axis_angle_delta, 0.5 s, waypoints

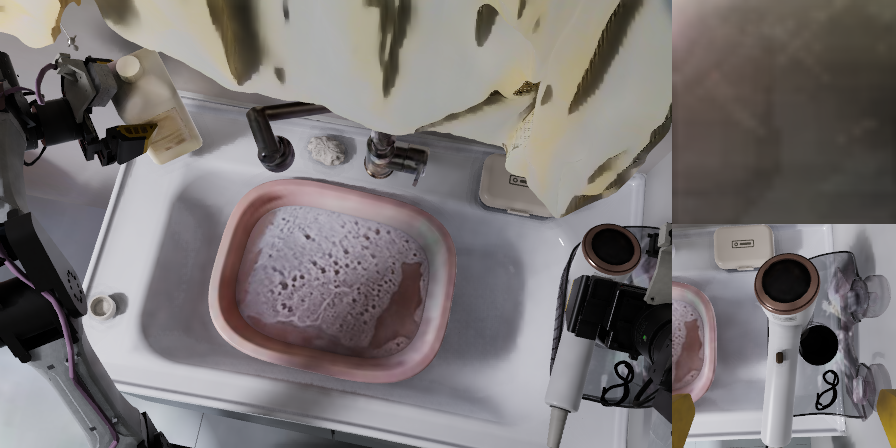R 273 -282 332, 47 -1 -88, -3 -100 0, 94. L 464 354 189, 57 -75 -34, -79 -61 0, 81. Camera 58 -4 1085, 31 6 -95, 20 -98 0

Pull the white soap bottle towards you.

right position: 0.0 0.0 0.0
left position: 0.0 0.0 -3.0; rotation: -0.51 0.85 -0.13 1.2; gripper: 4.2
